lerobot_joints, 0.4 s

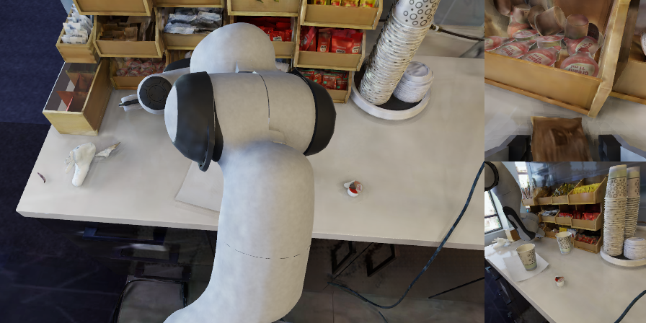R joints -4 43 24 -103 -110 172 139, 626 292 19, 59 24 -77, 38 -93 0, 52. Camera -6 4 804, 49 5 -87, 9 -100 0
{"j1.pos": -3.6, "j2.pos": 43.2, "j3.pos": 24.4, "j4.pos": -102.7, "j5.pos": -109.7, "j6.pos": 171.8, "j7.pos": 138.8, "grip.pos": 67}

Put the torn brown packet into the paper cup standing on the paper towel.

{"j1.pos": -3.6, "j2.pos": 43.2, "j3.pos": 24.4, "j4.pos": -102.7, "j5.pos": -109.7, "j6.pos": 171.8, "j7.pos": 138.8, "grip.pos": 26}
